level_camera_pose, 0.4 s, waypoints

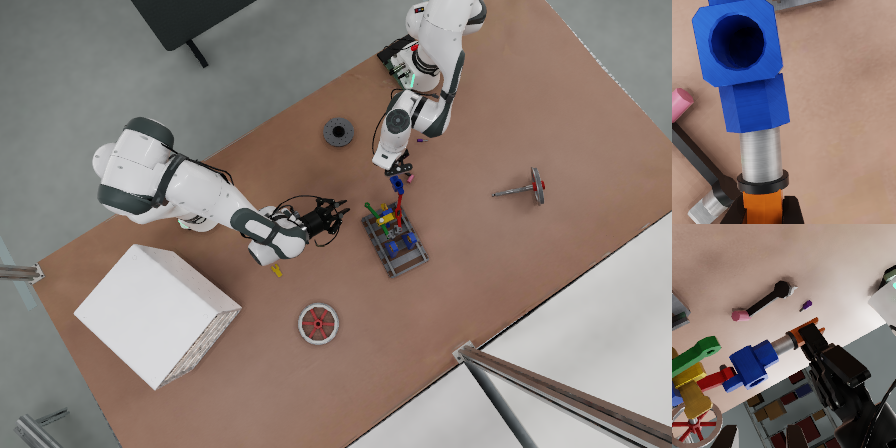R 16 1262 295, 77 37 52, -34 -46 82, 27. L 186 1355 475, 5 100 -3, -97 4 -25, 19. Camera 1466, -1 98 18, 100 1 0
R504816324577537552466454582027 L547839369505600497403504475019

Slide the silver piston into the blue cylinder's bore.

R504816324576537553466453582027 L549838370503600494400502493000
